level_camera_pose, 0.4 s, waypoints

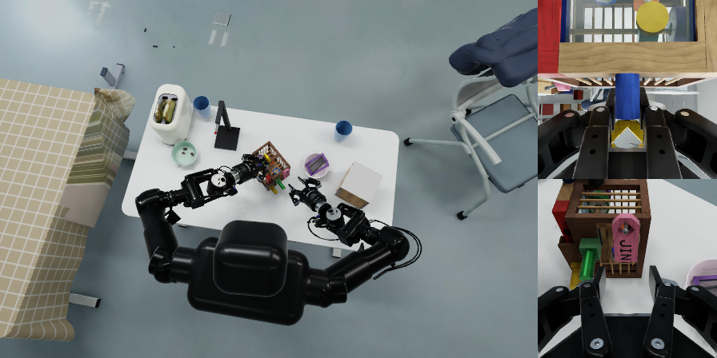R 99 1330 370, -51 54 67, 79 0 61, 48. L -20 1288 451, 70 48 53, -60 0 80, 23. Camera 1444, -1 96 28, 100 1 0
R525832342449554567579500561048 L495822363570548553440500580023

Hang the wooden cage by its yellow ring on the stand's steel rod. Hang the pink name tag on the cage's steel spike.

R537826333449555566579500561048 L495822363571548552440500580010
